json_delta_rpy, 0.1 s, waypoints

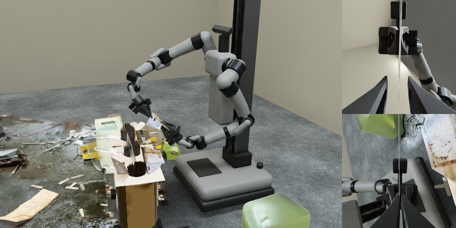R 421 15 199, -41 65 -64, 62 -32 -72, 2. L 350 4 142, 67 -28 69, -61 33 72, 26. Camera 925 1694 854, -33 -88 -34, -94 35 0

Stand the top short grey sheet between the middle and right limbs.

{"right": {"position": {"x": 0.3, "y": -1.6, "z": 0.0}, "rotation": {"roll": -0.5, "pitch": -0.5, "yaw": 0.3}, "grip": 0.00}, "left": {"position": {"x": 0.8, "y": 0.2, "z": 0.6}, "rotation": {"roll": 0.0, "pitch": -0.1, "yaw": -0.2}, "grip": 0.29}}
